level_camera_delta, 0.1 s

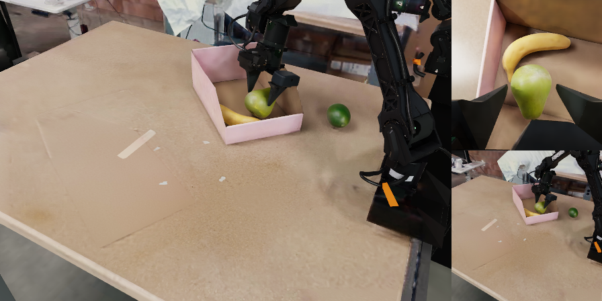R 104 513 875, -18 97 -16, -54 4 84, 79. Camera 579, 2 63 78, 100 -3 0

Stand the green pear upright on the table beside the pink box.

R498509499500500500501
